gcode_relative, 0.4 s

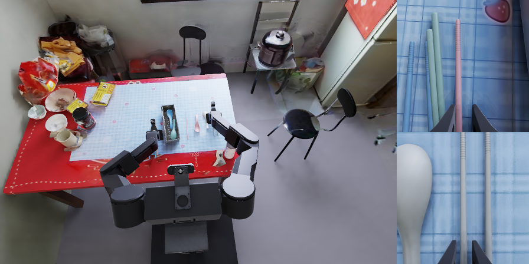R 624 -201 15, 41 -1 -91, -2 -100 0, 13. L 539 183 16, 53 2 -84, 4 -100 0, 14. Camera -181 -47 1259, 50 -3 -87, -8 -100 -1

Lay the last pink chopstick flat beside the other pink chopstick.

T1 G91 G1 X-0.7 Y3.9 Z51.9 A0.1 B0.0 C0.3 S14.3
T2 G91 G1 X2.2 Y0.5 Z-4.5 A0.0 B0.0 C0.0 S13.9
